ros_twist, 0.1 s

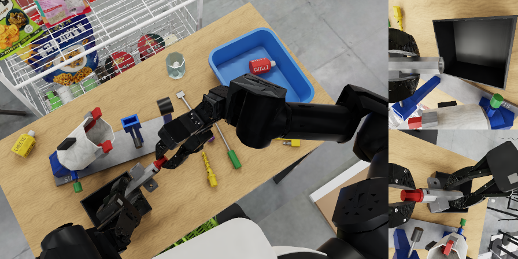R 381 -68 174, 6 61 -79, 99 7 14, 18. L 378 28 141, 48 -40 -78, 87 17 46, 28. Camera 137 6 1077, 28 -19 -94, -57 -82 0

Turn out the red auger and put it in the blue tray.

right_twist: {linear: {x: -0.002, y: 0.000, z: -0.001}, angular: {x: 0.05, y: -1.31, z: 0.38}}
right_gripper: {position: 0.000}
left_twist: {linear: {x: -0.001, y: 0.003, z: 0.000}, angular: {x: 0.00, y: 0.00, z: 0.00}}
left_gripper: {position: 0.000}
